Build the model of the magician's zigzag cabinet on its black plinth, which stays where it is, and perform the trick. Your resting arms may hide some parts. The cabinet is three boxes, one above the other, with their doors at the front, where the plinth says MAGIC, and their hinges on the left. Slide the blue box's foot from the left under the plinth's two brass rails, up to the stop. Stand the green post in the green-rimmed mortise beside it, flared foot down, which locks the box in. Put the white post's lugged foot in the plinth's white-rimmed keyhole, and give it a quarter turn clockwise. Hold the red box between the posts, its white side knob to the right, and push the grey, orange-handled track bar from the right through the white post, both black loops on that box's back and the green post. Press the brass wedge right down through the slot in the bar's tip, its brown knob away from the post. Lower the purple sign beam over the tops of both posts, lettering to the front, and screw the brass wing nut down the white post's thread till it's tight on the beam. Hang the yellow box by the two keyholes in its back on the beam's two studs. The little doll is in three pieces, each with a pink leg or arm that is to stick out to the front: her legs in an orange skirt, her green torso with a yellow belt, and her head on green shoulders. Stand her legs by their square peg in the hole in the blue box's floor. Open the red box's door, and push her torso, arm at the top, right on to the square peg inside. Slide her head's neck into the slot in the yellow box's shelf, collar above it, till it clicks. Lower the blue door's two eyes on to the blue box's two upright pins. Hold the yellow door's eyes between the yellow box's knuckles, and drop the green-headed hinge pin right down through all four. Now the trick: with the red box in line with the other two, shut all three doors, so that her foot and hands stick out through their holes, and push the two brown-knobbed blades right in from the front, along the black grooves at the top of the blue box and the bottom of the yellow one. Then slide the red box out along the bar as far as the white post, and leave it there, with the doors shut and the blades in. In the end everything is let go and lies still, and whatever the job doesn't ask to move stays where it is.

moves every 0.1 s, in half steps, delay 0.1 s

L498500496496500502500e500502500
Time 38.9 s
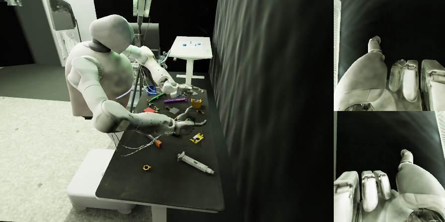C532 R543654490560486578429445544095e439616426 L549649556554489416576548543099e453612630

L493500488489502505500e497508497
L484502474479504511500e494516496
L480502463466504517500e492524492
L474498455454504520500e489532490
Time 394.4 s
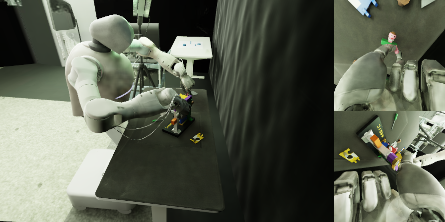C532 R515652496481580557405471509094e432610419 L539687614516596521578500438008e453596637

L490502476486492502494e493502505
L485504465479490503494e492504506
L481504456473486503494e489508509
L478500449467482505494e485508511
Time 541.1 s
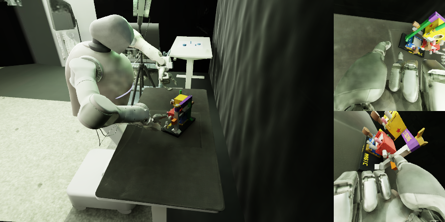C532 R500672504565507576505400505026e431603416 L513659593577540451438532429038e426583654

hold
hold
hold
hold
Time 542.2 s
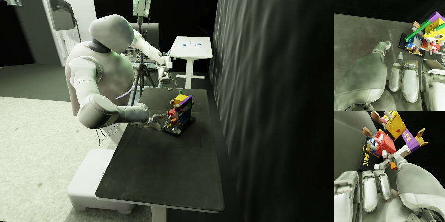C532 R500672504564507576505400505026e431603416 L513659593577540451438532429038e426583654

done
